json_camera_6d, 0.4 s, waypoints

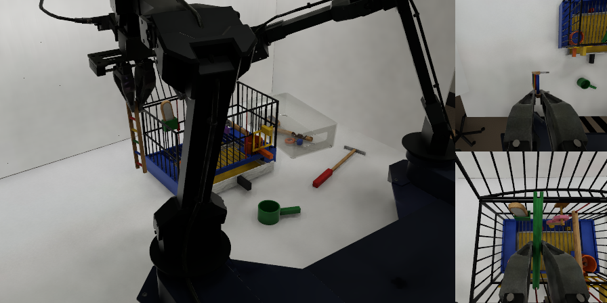R -83 -110 1156, -32 48 82, 81 -31 50, 11. L -168 -87 863, -8 80 60, 84 -27 47, 6. Camera 668, 0 -87 -50
{"right": {"position": [-0.083, -0.110, 1.156], "rotation": [-0.494, -0.821, 0.285, 0.807, -0.311, 0.503], "gripper": 0.011}, "left": {"position": [-0.168, -0.087, 0.863], "rotation": [-0.541, -0.538, 0.646, 0.837, -0.271, 0.475], "gripper": 0.006}}

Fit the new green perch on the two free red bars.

{"right": {"position": [-0.080, -0.097, 1.159], "rotation": [-0.513, -0.788, 0.340, 0.813, -0.318, 0.489], "gripper": 0.000}, "left": {"position": [-0.168, -0.087, 0.863], "rotation": [-0.539, -0.543, 0.644, 0.838, -0.266, 0.477], "gripper": 0.000}}
